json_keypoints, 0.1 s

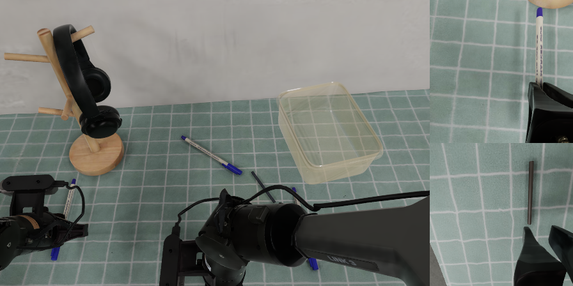R 195 46 44, 0 6 -100, 100 -4 -1, 24. L 304 339 35, 47 2 -88, 1 -100 -2, 8. Camera 35 38 641, 60 2 -80, -1 -100 -4
{"right": {"points": [195.4, 39.2, 163.8, 173.0, 46.9, 44.1, 216.9, 45.2, 43.9]}, "left": {"points": [247.7, 336.0, 140.9, 303.6, 324.7, 34.4, 303.4, 352.4, 35.0]}}

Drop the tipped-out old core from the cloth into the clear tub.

{"right": {"points": [194.9, 42.7, 156.3, 172.5, 50.5, 36.7, 216.5, 49.1, 36.4]}, "left": {"points": [249.8, 335.7, 138.5, 305.7, 328.0, 32.1, 305.6, 348.0, 32.5]}}
